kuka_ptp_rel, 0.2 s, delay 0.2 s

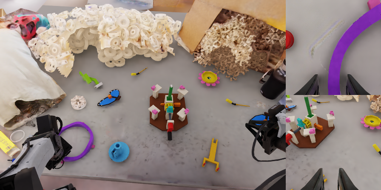R joints -47 88 64 -62 -66 -85, 296 -324 196, 69 60 -41, 65 -76 0, 19. L joints 27 67 25 -32 -11 -32, 170 354 16, 16 30 -94, 88 -48 0, 34. Camera -66 -12 752, 62 8 -78, 13 -99 0

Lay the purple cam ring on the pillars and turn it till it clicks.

R: GRIP(18.8)
L: PTP_REL {A1 0.01, A2 -0.01, A3 0.01, A4 0.31, A5 0.01, A6 0.14}
L: GRIP(0.0)
